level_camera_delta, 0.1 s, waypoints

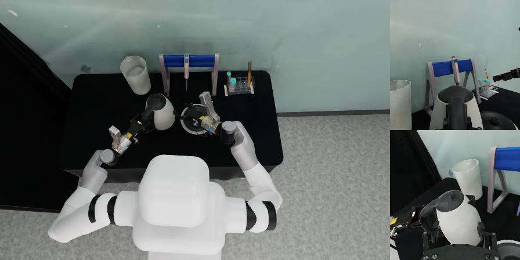R -69 967 486, -78 26 57, 62 34 70, 69. L -246 1025 473, 58 -1 81, 81 0 -58, 34. Camera 1210, -1 93 37, 100 1 0

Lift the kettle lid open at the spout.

R490500508500500500500 L501503499499500501466
